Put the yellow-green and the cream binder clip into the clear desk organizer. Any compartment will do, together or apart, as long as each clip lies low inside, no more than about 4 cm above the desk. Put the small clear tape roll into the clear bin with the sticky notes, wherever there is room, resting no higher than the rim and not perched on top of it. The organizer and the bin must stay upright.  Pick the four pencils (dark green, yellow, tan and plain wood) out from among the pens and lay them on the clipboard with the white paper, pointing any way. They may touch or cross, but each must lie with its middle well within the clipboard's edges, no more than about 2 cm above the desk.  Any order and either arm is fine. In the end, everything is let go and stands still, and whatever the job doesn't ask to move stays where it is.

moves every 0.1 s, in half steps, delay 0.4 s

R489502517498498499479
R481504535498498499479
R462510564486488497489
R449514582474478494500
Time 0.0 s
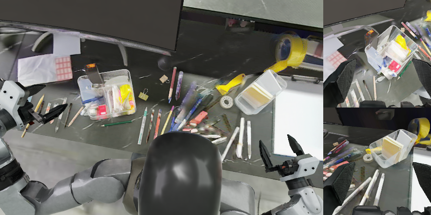C577 R582654261480526595598506519083e556657196 L431635288554557562578495437082e427624224

R443524586461468488500
R444534579455462487500
R451538565453460482500
R458542555454460480500
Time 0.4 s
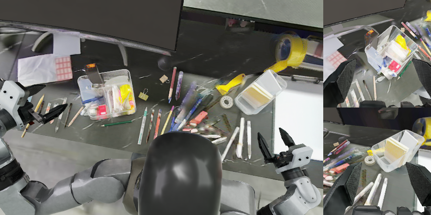C577 R578655268476530592597506523063e560657200 L431635288554557562578495437082e427624224

R459542543461460475500
R460542536466460470500
R457540524475458465500
R455538518481456462500
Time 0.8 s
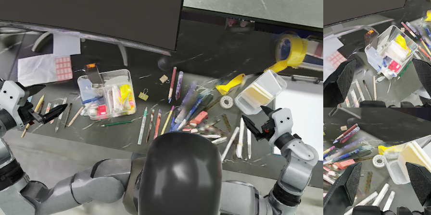C577 R568658283460554574589503546063e577651213 L431635288554557562578495437082e427624224

R457538510489454459500
R459534507492454456500
R470532503491460455500
R476526504488466456500
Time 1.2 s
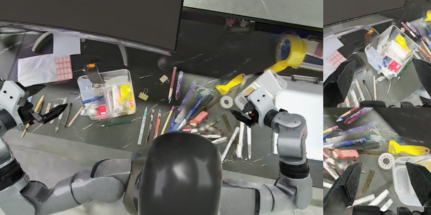C577 R560664289456574550574498568063e584641227 L431635288554557562578495437082e427624224

R491524505481474457500
R498522508478480458500
R507522512476484457500
R514522513475486455500
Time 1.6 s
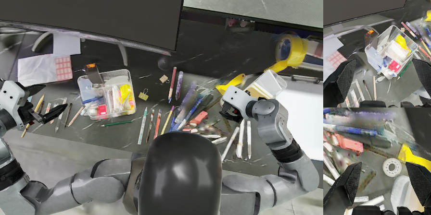C577 R553669290462586535552488584063e585636236 L431635288554557562578495437082e427624224

R517518515475486450500
R520516519476484448500
R525516521478482445500
R529514523481480442500
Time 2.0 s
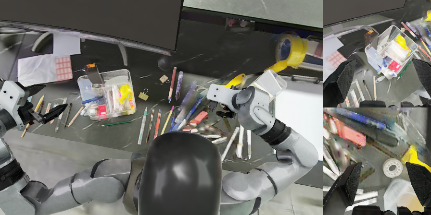C577 R550674290483597516532490594063e581629250 L431635288554557562578495437082e427624224

R529512523488480447500
R529506523494480453500e444470537
R524502520501480461500e454472527
R518502513500482467500
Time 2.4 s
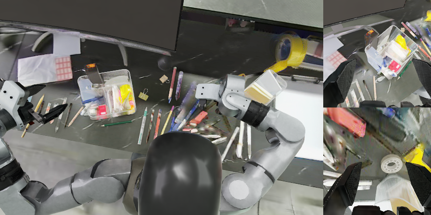C577 R552678292512599499517499599063e572623262 L431635288554557562578495437082e427624224

R517510511503490479500
R516508517505496489500
R511500519509500495500
R504492520508498497500
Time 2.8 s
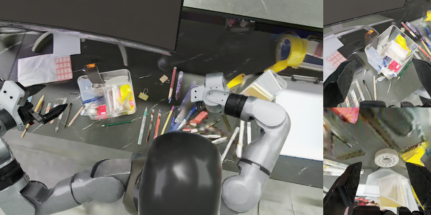C577 R555681293538592496502503600063e563620269 L431635288554557562578495437082e427624224

R499486520510498498500
R498486519509498500500
R497486521509498500500
R498486521509500500500
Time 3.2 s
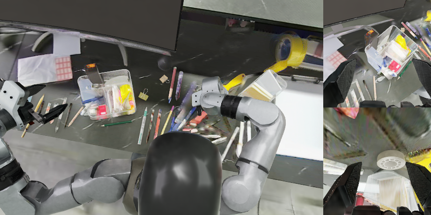C577 R558684292544590495500506600063e561622270 L431635288554557562578495437082e427624224

R498488519507500499500
R497492512
R497494505
R499496502
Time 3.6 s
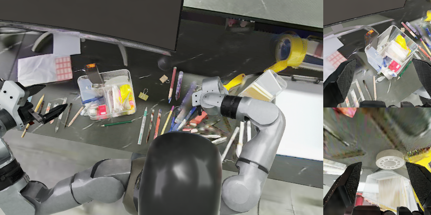C577 R558684293544590496500504600063e561622270 L431635288554557562578495437082e427624224

hold
hold
hold
R502500501501512503493
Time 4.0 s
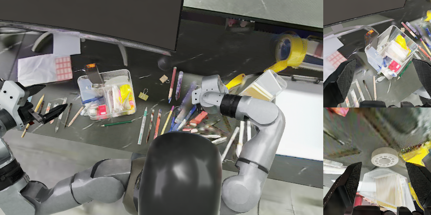C577 R557683295545589499500502600063e561621270 L431635288554557562578495437082e427624224

R505502503500524504493
R508506502501544507500
R510510498497558510500
R512512497499562511500
R514512498502560510500
R511516496501546507500
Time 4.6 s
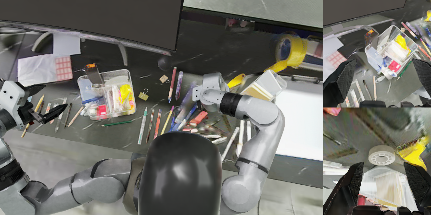C577 R558682296544590497508500600057e561622270 L431635288554557562578495437082e427624224

R507518495499532506500e489506504
R508518493498516504500e495502502
R507520490496508503500
R506518492
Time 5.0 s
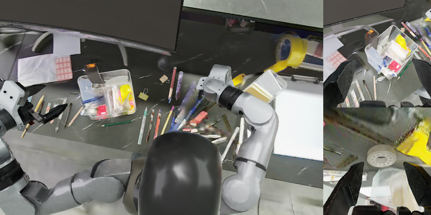C577 R560684296536592485540499592057e559625271 L431635288554557562578495437082e427624224

R506516492
R503514493
R501510494
R501508494
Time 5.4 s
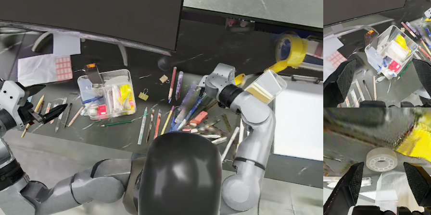C577 R561687296532593482549500587057e558626271 L431635288554557562578495437082e427624224

R498506495
R498504495
R500504496
R501504494
